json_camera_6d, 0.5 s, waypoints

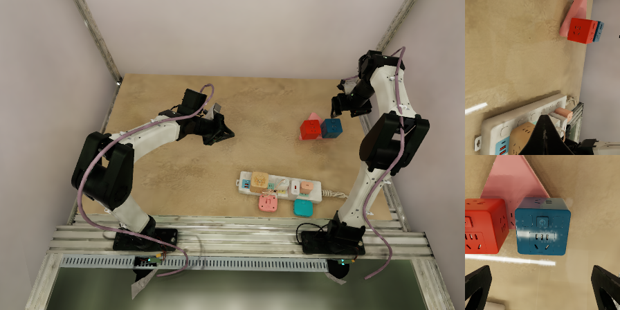R 404 -147 883, -5 39 92, 100 -6 7, 75. L -3 -72 835, 78 14 62, 60 -46 -65, 0. Camera 838, 2 -51 -86
{"right": {"position": [0.404, -0.147, 0.883], "rotation": [-0.080, -0.921, 0.382, 0.996, -0.056, 0.075], "gripper": 0.075}, "left": {"position": [-0.003, -0.072, 0.835], "rotation": [-0.189, -0.878, 0.439, 0.602, -0.457, -0.654], "gripper": 0.000}}

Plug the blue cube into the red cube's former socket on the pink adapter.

{"right": {"position": [0.404, -0.147, 0.885], "rotation": [-0.078, -0.922, 0.380, 0.996, -0.055, 0.072], "gripper": 0.076}, "left": {"position": [-0.004, -0.072, 0.835], "rotation": [-0.189, -0.879, 0.438, 0.603, -0.456, -0.654], "gripper": 0.079}}
